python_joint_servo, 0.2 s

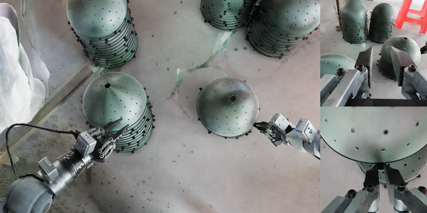R joints -8 27 -70 76 46 5 -32, 445 -264 160, 27 59 -76, 91 -41 0, 10. L joints 120 -55 -40 -131 -32 -3 18, 317 147 403, 79 -57 -24, -54 -82 15, 24. Camera 145 10 1332, 25 5 -97, 19 -98 0
right.servo_j([-0.145, 0.478, -1.217, 1.329, 0.810, 0.096, -0.553])
right.gripper.move(0.010)
left.servo_j([2.100, -0.952, -0.697, -2.280, -0.557, -0.053, 0.315])
left.gripper.move(0.024)

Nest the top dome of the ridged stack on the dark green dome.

right.servo_j([-0.153, 0.493, -1.217, 1.307, 0.813, 0.109, -0.550])
right.gripper.move(0.000)
